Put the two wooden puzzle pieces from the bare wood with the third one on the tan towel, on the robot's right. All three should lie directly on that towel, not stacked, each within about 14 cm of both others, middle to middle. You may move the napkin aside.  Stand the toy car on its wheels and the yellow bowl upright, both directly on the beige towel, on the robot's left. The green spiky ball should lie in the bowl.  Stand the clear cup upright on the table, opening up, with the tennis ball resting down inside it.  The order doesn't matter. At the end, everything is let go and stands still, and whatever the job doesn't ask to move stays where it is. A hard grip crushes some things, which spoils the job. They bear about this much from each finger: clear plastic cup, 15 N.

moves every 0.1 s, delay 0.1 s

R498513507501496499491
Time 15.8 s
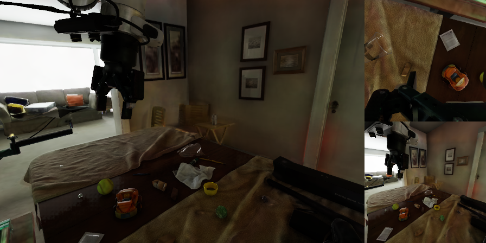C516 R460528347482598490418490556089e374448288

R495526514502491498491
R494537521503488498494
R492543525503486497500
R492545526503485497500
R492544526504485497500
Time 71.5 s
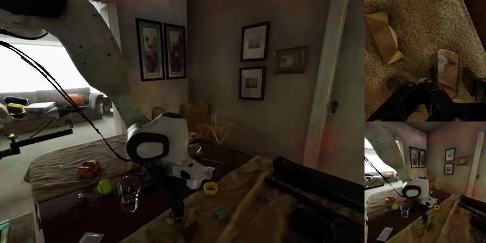C516 R493620372500600500476500597042e424467344

hold
hold
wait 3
R505483501
R509466501
R522461502500493500500
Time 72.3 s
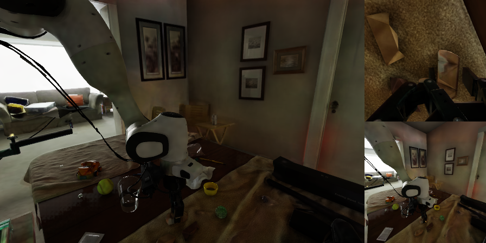C516 R494619373501600500475500597042e423467343

R531462502500488502500
R530472501499487502500
R537482501498485502500
R542489500498483502500
R543494501498483503500
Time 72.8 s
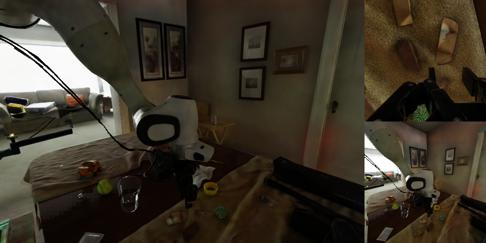C516 R503607374502600502461499592042e422463339

R548497503498482503500
R549499504497482502500
R547501505497483502500
R535504505497488502500
R530505505497489503500
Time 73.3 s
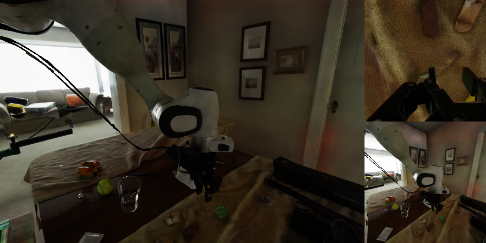C516 R518602374502600502443500582042e428466338

R526506504497490503500
R525505504498491503500
R524505503498492502500
R521505502498494502500
R518505502498495502500
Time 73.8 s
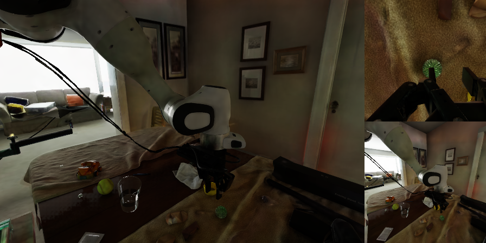C516 R526601375502600502434500575042e432470339

R516505502498495503500
R515505502498495503500
R515506502498495503500
R513506501498496502500
R510507501498497502500
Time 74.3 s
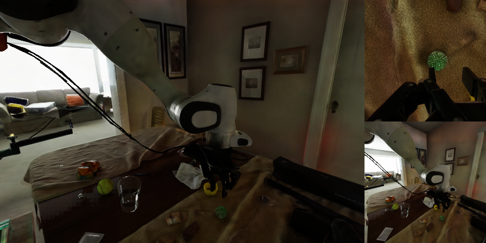C516 R530600376502600502430500571042e434472339

R507507500498498503500
R505507500498499503500
R505507500498500503500
R504507500498500502500
R504507500
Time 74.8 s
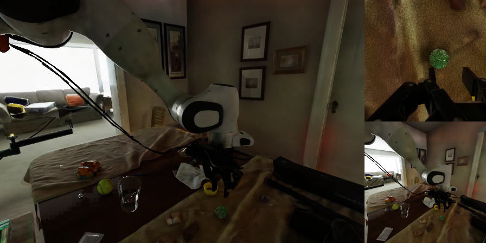C516 R531600376502600501428500570042e435473339

R504507500
R504505501
R503503501
hold
hold
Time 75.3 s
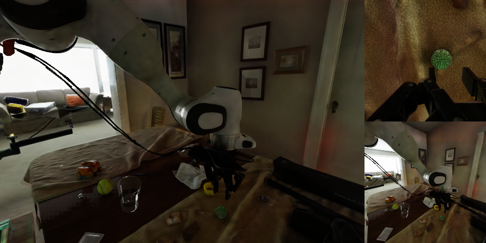C516 R532602376500600500428500569042e437475340

R498498500
R498498500
R498498499
R498498499
R498498499
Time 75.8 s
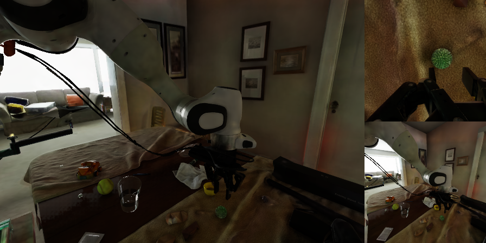C516 R533602376500600500428500570042e437475340

R498498499
R498498499
R499513499500500500515
R500524500500500500515
R501527500500500500512
R503533500
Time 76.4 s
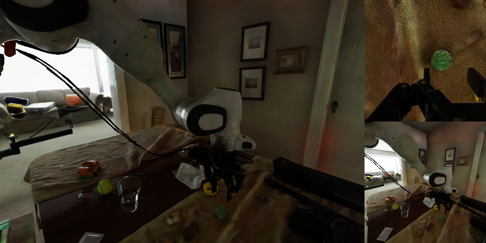C516 R532604376499600499428500570056e437476341

R507532501
R509530503
R511527504
R511523505502500498500
R511517505502500498500
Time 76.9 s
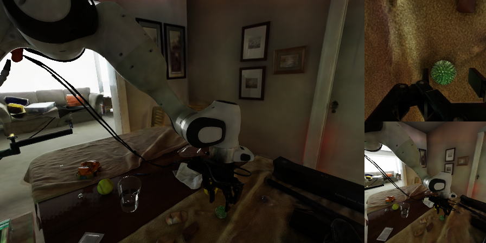C516 R530613375498600498428500570058e440480342

R510515505503500498500
R509514505503500497500
R507515504503500497500
R505516504503500498500
R504516503502500498500
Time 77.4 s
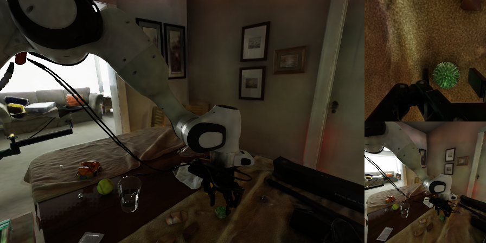C516 R531616375498600498428500570058e442482342

R505513503502500498500
R506510503503500498500
R506508504503500498500
R506507504503500497500
R506507504503500497500
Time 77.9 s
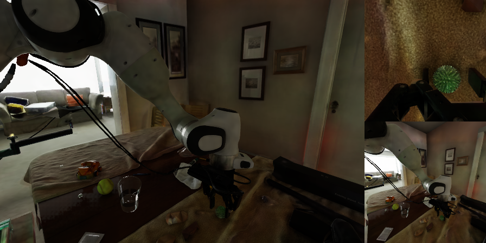C516 R531618374498600497428500570058e442483343

R506507504503500498500
R504507503
R502505501
R502503501
hold
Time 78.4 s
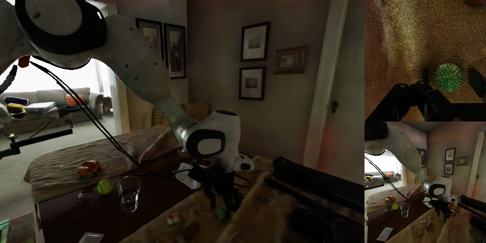C516 R532620375500600500429500570058e443484343

R501499501
R501498501
R501498501
hold
hold
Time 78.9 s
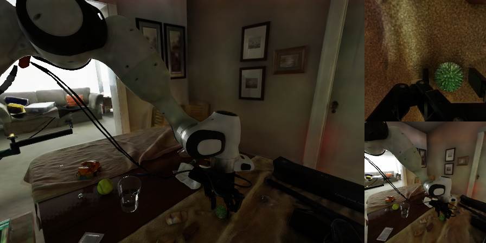C516 R532620375500600500428500570058e443484343

hold
hold
R499500499500500500460
R499500499500500500460
R499500499500500500460
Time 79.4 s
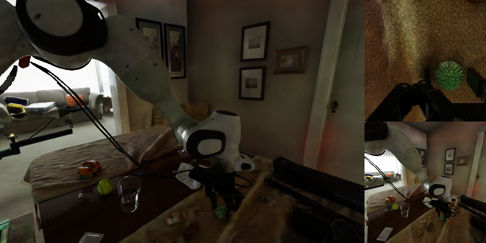C516 R532620376500600500428500570049e443484343

R499500500500500500460
R499500500499500500463
R499500500499500500463
R499500500499500500463
hold
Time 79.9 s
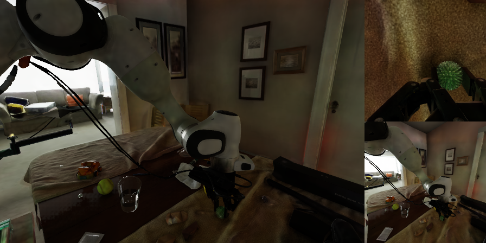C516 R532620376500600500428500570037e443484343

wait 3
R499483501
R499466502
R498457510499495500490
R496452516499490501490
R493458526499484501490
R492467533499479501490
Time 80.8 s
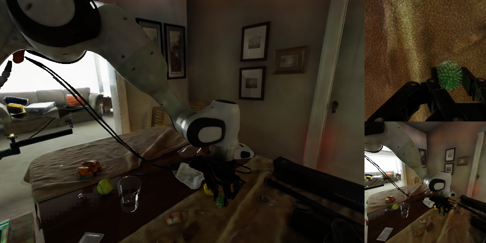C516 R532610380501600501425500566037e440480343

R491475539499476501490
R492480541499475500490
R494482541499474500490
R496483541498474500490
R498493537498476500490
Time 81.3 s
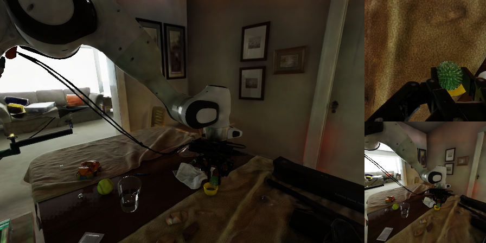C516 R529601396501600501409500541037e437479345

R500504534498478500490
R502510522498484500490
R505520511498490501490
R506523503498495501490
R507523500499497500490
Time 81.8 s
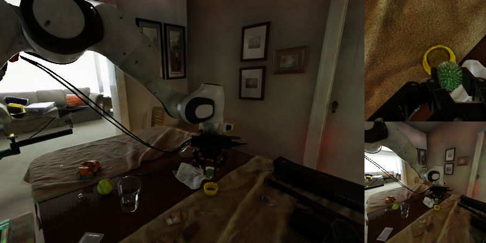C516 R527602407500600501402500521037e438482348

R507520500
R508516500
R509513502
R509512502
R509511503
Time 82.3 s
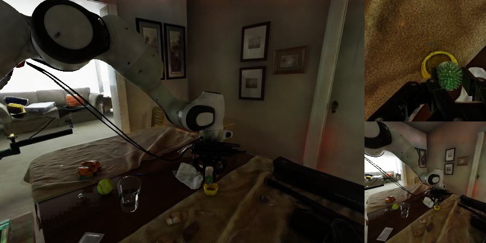C516 R526609406499600499402499520037e440486349

R508511503
R508511503
R508508503
R509505502
R509503502
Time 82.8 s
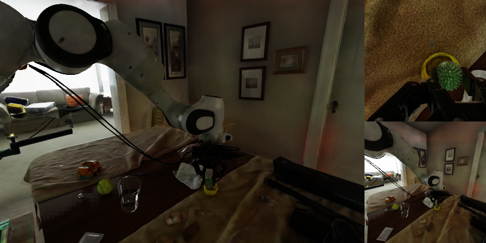C516 R526612406499600499402499520037e440488350

R509502502
R508502502
R508502503
R506502502
R505502501
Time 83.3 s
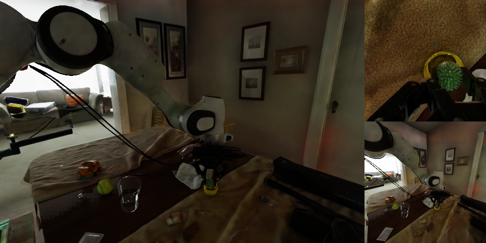C516 R528612407500600500402500520037e441488350

R503501500
hold
hold
hold
hold
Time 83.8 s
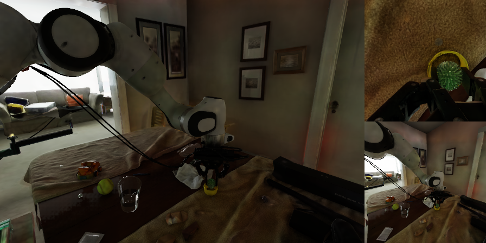C516 R529613407500600500402500519037e442489350

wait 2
R499499500499500500540
R499499500499500500540
R499499500500501500540
R498500500500501501540
R498500500500501501534
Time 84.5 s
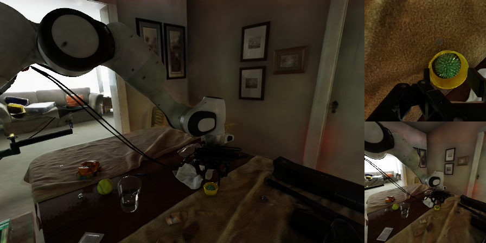C516 R529613407501600500402501519060e442489350

R498500500500501501524
R498500500500501501515
R498500500500501501506
hold
hold
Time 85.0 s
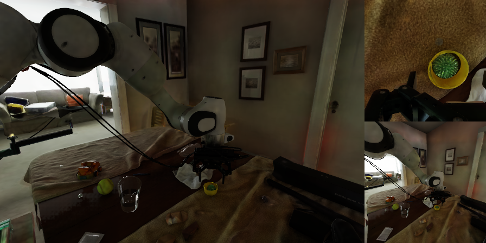C516 R529613407501600500402501519089e442489350

hold
hold
hold
hold
hold
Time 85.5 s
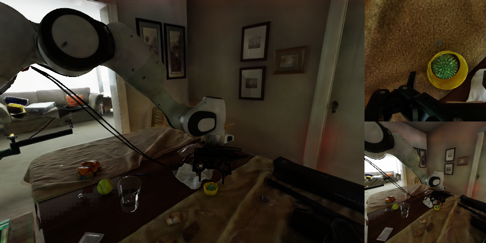C516 R528613407500600500402500519089e442489350

R502503502
R503506504
R504511504
R504515503
R503516502
R503514502
